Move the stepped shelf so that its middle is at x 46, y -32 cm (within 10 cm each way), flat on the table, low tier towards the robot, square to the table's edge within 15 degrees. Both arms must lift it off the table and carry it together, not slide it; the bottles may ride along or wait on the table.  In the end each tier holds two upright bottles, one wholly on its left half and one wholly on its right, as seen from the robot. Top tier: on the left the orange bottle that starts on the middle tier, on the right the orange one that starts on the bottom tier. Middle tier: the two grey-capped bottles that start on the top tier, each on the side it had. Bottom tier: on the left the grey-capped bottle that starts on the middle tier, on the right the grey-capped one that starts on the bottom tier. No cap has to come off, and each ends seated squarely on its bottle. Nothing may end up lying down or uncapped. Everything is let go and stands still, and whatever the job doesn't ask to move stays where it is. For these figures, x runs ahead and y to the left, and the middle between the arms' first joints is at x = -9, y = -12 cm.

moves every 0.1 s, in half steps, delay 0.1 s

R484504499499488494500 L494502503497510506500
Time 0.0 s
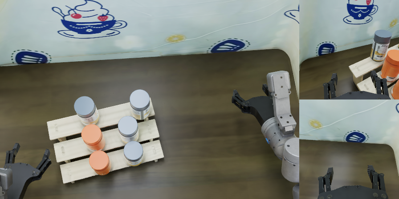C571 R564738342483556581598500521072e599730218 L428744304519527594598499481072e437714165

R468508497497474488500 L490502505493518513500
R462508497497468484500 L481502506492520517500
R460508496498468482500 L483502507492522517500
R458508498500466482500e572454551 L481504508492522517500
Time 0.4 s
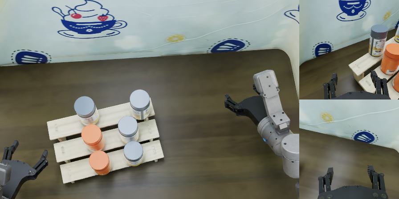C571 R558740341473560576592493538072e608726222 L427744305528533590595506468072e429712168

R460508498500466482500e569446556 L481502510492522517500
R462508499498466480500 L481504508493522515500
R458506498498466482500 L481504508493522515500
R460506500498466482500 L481506508494522518500
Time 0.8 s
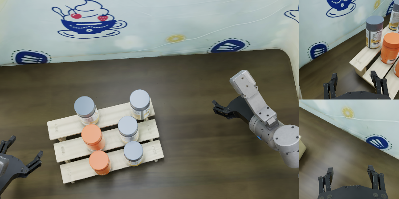C571 R548742340463565567578483560072e620716233 L424745306538542582587514453072e417708173

R460506500498466482500 L483506511494522518500
R462504503500466482500 L485508511493522515500
R460504502499466484500 L489510511493522515500
R460506502499468484500 L489510511492522517500
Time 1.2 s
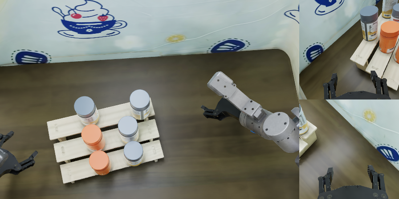C571 R540744339456571555558476578072e624708246 L421747308546551573576521438072e408703181

R460506500500468482500e500454566 L491510511492522517500
R460506500500466482500e494454566 L493510511493522515500
R462504503500466482500 L493512511493522515500
R460506502497466484500 L495512512493522515500
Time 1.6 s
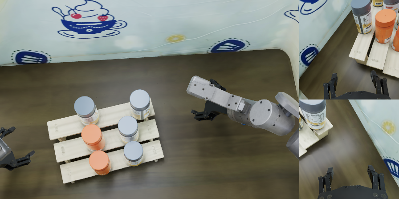C571 R531746338453577543535472589072e623700258 L420749310550560562562525426072e400697189

R458506502497466484500 L499512512493522515500
R460506502500468482500 L501512510492522517500
R458508500499466484500 L503512510492522517500
R462508501499468486500 L505510509493522515500
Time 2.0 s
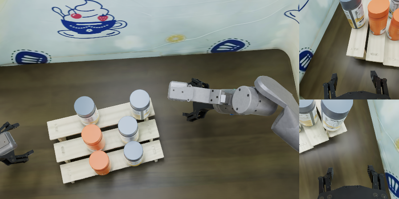C571 R523749337454584529508471595072e617694269 L420752312552569551546527416072e394691199

R470508503499476486500 L505508507495518514500
R474508502499480488500 L503506506495514510500
R486504503501488494500 L502504504498508504500
R490504503500490496500 L501502506500506504500
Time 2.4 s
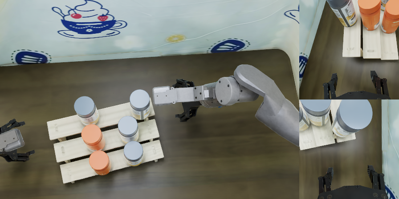C571 R517750337457588521489472595072e611690277 L421753313552575542534527410072e392687206

R490508501499490494500 L502504502497506506500
R486508501499488494500 L504502502497508506500
R486506501501488494500 L504502502497508506500
R488506501501490494500 L504502504498508504500
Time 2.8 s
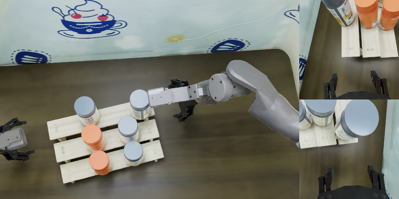C571 R515752337459590517481473594072e608689280 L422754313551578538528526408072e391687208

R488506499498490496500 L504502504498506504500e497494516
R494504499498494498500 L502500504e495490510
hold
hold
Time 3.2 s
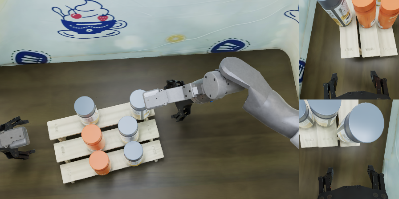C571 R513753337460591515476474594072e605688282 L422754313550579535524526407072e391687211

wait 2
R482512500 L513510509
R466524501 L527520516
R456536498 L536528519
R456542498 L538530521
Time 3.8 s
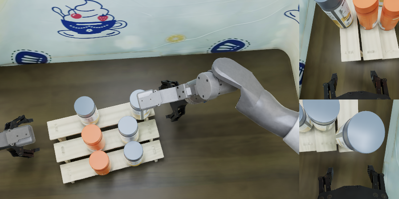C571 R510755337460591515475474593072e602689283 L425757315550579535524526407072e392690212

R460548498 L536536521
R464552503 L532538523
R482534500 L519522514e505510514
R490526499 L513514509e501500510
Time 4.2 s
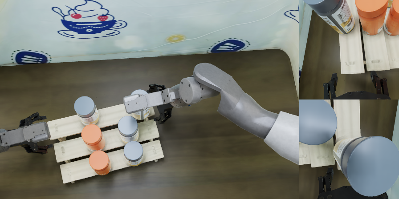C571 R501764338460591515475474593072e594694284 L432764319550579535524526406072e396698216

R490528505 L507518509
R492522501500500498468 L508514505500498500468
R498510498500500498468 L504504502500498500468
R500502500500500500479 L502500498500500500479
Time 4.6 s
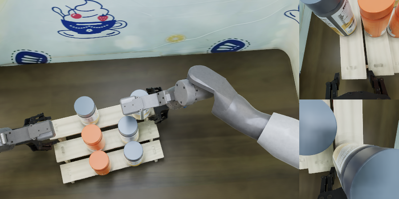C571 R500768338461591515475474593058e591695284 L433766321550579535525526407057e396699218

R500500500500500500488 L502500498500500500488
R500500500500500500488 L500500498500500500488
R500500500500500500488 L500500498500500500488
R500496500 L502496498
R500490500 L502490500
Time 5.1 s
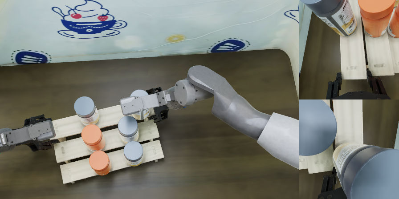C571 R500768338461591515475474593053e591695284 L433766321550579536525526407053e396698218

R500476500 L500476500
R500464502 L500466502
R500458504 L500458504
R500456504 L500458504
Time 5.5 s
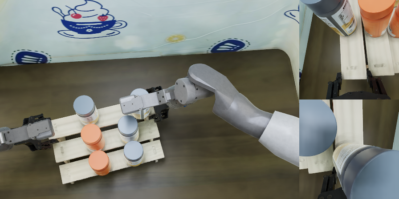C571 R500764338462591514475475593054e592694285 L434762320550579535525525407053e395697217

R498470504 L500470504
R498486504 L500486504
R500494502 L500496502
R500496502 L500496502
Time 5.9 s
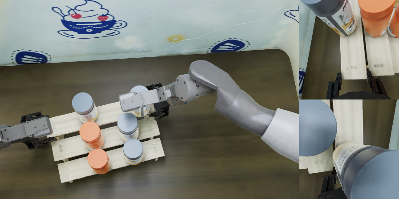C571 R500760338461591515475474593054e592692285 L434758320550579535525526407053e394695217

R500496502 L500496502
R500496502 L500496502
R500496502
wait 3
R513498507 L513500507
R529498513 L529498517
R549498518500502500490 L548500526500504500490
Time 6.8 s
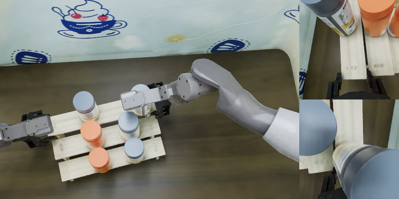C571 R501759339461591515475474593054e594691285 L435758321550579536525526407053e395696218

R558498523500504500490 L557498533
R564498526500506500490 L561498538500504498490
R566498526 L563498538500506498490
R568500526500506500490 L565498538e521512554
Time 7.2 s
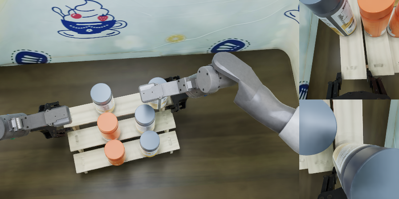C571 R513759344461591516477474594054e600690283 L446757328551579534522526406053e399702226

R568500526500506500490 L565498538500504500490e519506554
R566500526500506500490 L563498538500506500490
R566500526500506500490 L565498540
R568502524500506498490 L565500538498504500490
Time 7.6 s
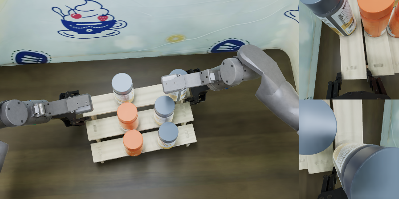C571 R526758349461591517481474594054e607688280 L459757336552579532519526405053e404705236

R568502526500506498490 L565500538498506500490
R566500526500506500490 L565498538
R566498526 L565498538500504500490e531494553
R566500526500506500490 L565500538500504500490e531490553
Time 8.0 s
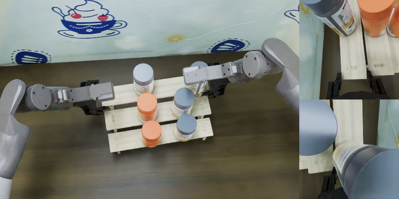C571 R540758354462591519484474595053e612687278 L472756343553579530515526405053e412707247

R564500526500506500490 L563500540500506500490
R566502526498506500490 L565502538
R566502526500506500490 L565502538500504500490
R568502526500506500490 L565502538500504502490
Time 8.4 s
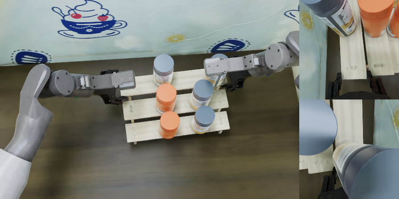C571 R553758359463591520487474596053e615685277 L485756350555579528512526404053e419706257

R568502526500506500490 L565502538500504500490
R566504526 L565504538500504500490
R566508526500506500490 L565508538500504500490e552478547
R560512525 L559512535500504500490e551478541
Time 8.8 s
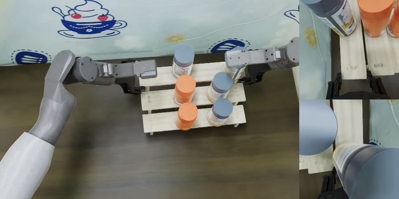C571 R566759364463591521490474596053e616684276 L498757358556579526509526404053e430705266

R548514522500504498490 L547512530
R533512515 L532510519
R521518508 L521518510
R514524505e489498509 L513526507
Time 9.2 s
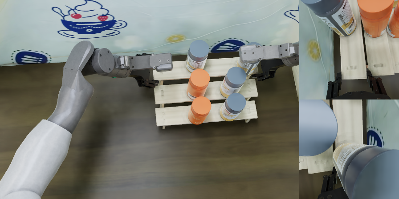C571 R575761368464591522492473596053e614684277 L507759363556579525508526404053e438702272

R512528505e487498509 L509526507
R510522503 L510522505
R506520503 L506520503
R502520500 L502518502
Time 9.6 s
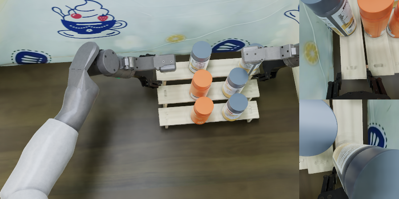C571 R577764370464591522492473596053e613684278 L509763364556579525508526404053e441703273

R502522498 L502520500
R502520498 L504520500
R502516498 L502516498
R500512498 L500512498
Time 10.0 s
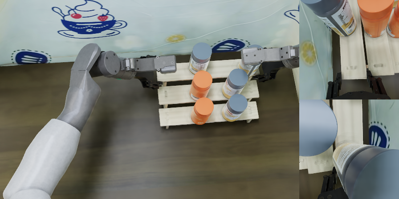C571 R577767370464591522492473596053e611685279 L509766364556579525508526404053e443703273

R500508498498502500520 L500508500500500502520
R500506498498502500520 L500506500500500502520
R500506496498500500516 L500504500500500502515
R500506496 L500506498
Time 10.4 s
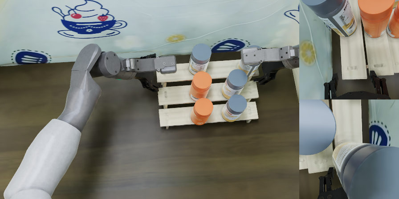C571 R577768370464591522493473596071e611686279 L509766364556579526508526404070e443703273

R500504496 L500506498
R500504498 L500504498
hold
hold
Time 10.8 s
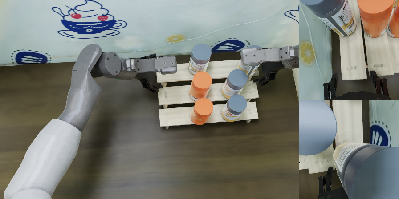C571 R577768370464591522492474596072e611686279 L509767364556579525508526404071e443703273

hold
hold
R509480495 L494494497
R517460489 L490484495
R523444492504510504500 L479472490
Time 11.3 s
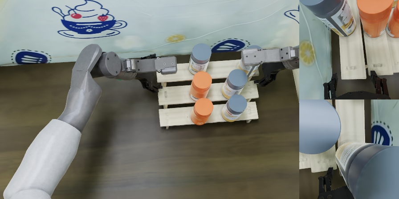C571 R578766368464591521492475596072e613685278 L508766364555579525507526404071e442703272

R521442494507518511500 L475462488
R515452489507526515500 L465454485500498498500
R512464483507530517500 L462448481498494496500
R504474474507530517500 L460452478497488494500
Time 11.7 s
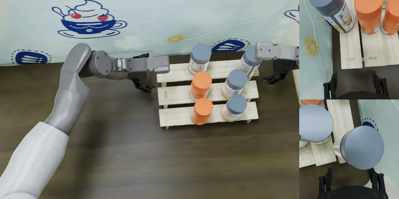C571 R581756367461587530509471595072e623682270 L503758361555579526509525404071e435703270

R501478468507532517500 L462454475495484491500
R495482465507530517500 L466464475493486493500
R493486463507530517500 L470468477495488493500e460490478
R491490461507532517500 L472470479495488493500e460490478
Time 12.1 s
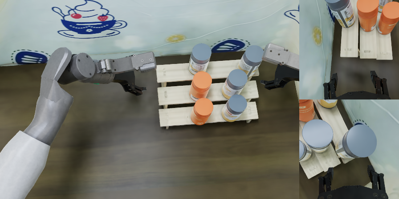C571 R581751361458580544535470589072e633681257 L496750356557578528520520404071e426703265

R491492461507532515500 L468474479496488498500
R489494461505530514500 L472472479496488496500
R487494461505530516500 L474472478495488493500
R485496461507530517500 L472472479495488493500
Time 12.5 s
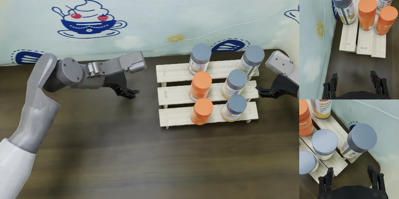C571 R579748355461572557559472576072e638680247 L490745351557577530529515405071e419702260

R485496461507530517500 L472472479497488494500
R481498462505530516496 L472472479496488496500
R479496464505530514500 L472472477494488495500e470490475
R473496467507530517500 L472470479497488494500
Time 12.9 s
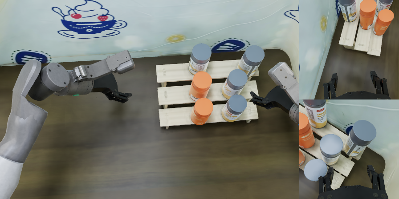C571 R576747348467564569578477558070e641678240 L485740347557576531538510408071e414702255

R468496473507530517500 L468472479496488496500
R466500477505530516500 L470474477494488495500
R460498480504530518500 L472472479496488496500
R473500488503516512500 L483482488498494496500
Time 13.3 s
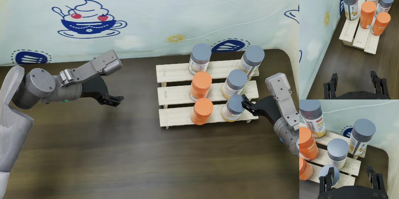C571 R571746344476558578591484539069e641680239 L480735343557575533545506411071e409701251

R475500492503514510500 L485486491498494496500
R480498496505520509500e484544503 L483484488496492496500
R471500491503516510500e482548502 L481482488498492498500
R482500494501510508500 L489488493
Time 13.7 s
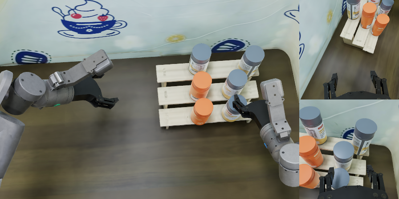C571 R566746342484553583597491524069e638688240 L476732340557575535550502414071e407701247

R486498499501510506500 L492492495
R488498501503512506500 L494492495498498498500
R482498498503512508500 L492492495
R484500497501512506500 L492492495498496498500e489488493
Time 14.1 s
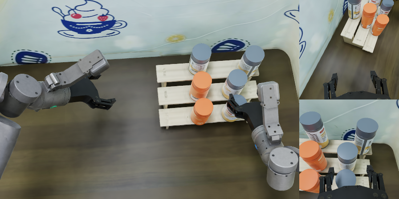C571 R563746342489551585599496516069e635694241 L474730339557574535552501415071e406700246

R482498498503512506500 L493492493e487486493
R488498499502508504500 L494494497
R494502497 L498496500
hold
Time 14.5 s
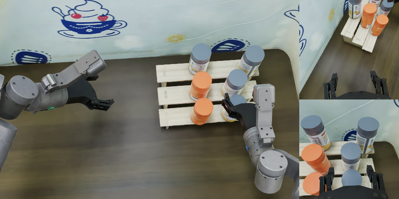C571 R560746341492550586600500509069e633698242 L473730338557574536553500415071e404699245

hold
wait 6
R500514520
R500528540
R501534552
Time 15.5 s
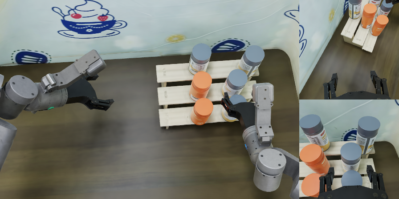C571 R560748343493550586600499509069e631700243 L473729338557574536553500415071e404698245

R502532550
R501522536
R499516530
R497516530
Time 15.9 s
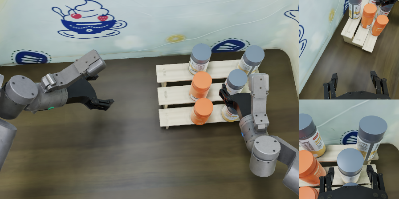C571 R560754352493550586600499509069e627704246 L473729338557574536553500415071e404698245

R498512522
R499504512502500500474
R499500506502500500474
R500498504500500502483
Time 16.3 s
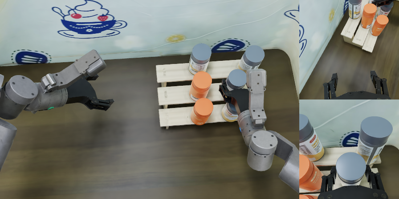C571 R560756355493550586600499509056e625705247 L473729338557574536553500415071e404698245

R500498502500500502491
R500476502500500500492
R502456502500500500492
R502462504
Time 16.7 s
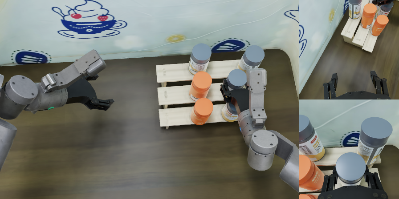C571 R560754355493551586600500509051e626705248 L473729338557574536553500415071e404698245

R502484504
hold
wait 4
R496470502
R492444501
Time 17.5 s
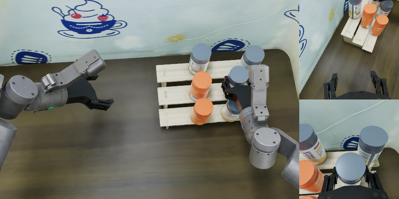C571 R560750355493551586600500508051e627703248 L473729338557574536553500415071e404698245

R478412502
R470400497
R455398490
R445408483
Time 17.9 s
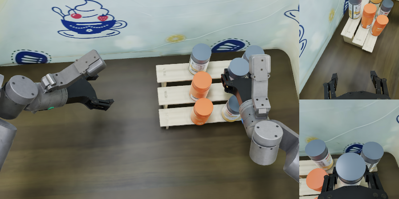C571 R556734354494551586600499508051e626702251 L473729338557574536553500415071e404698245

R438434474e462530523
R438454470e456538518
R437484464
R435498460
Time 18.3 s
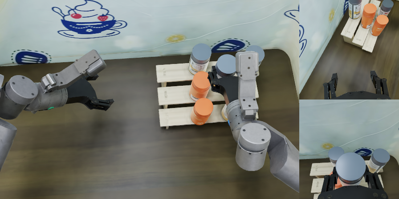C571 R545722349494550586600499508051e619707256 L473729338557574536553500415071e404698245

R435510458
R435518458
R439530460e412590446
R439540458e411586436
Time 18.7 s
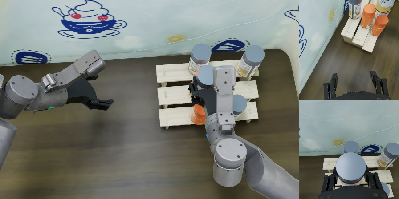C571 R533723342494548587600498508051e609716256 L473729338557574536553500415071e404698245

R445554461496500504490
R449558467
R456566478e462530458
R463568485e460532450
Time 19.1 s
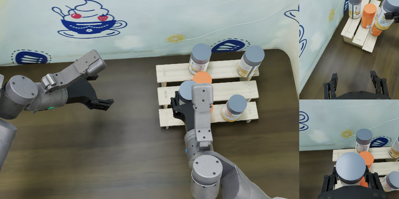C571 R523732336493548587600499508051e597726247 L473729338557574536553500415071e404698245

R475580490494500501490
R484578499
R488576501e485512471
R490574501e481514466
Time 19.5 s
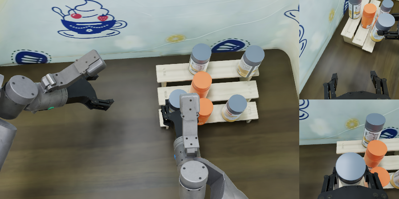C571 R518746336493549587600500508051e592730241 L473729338557574536553500415071e404698245

R494552497
R498542500
R494538501
R494542499e487506483
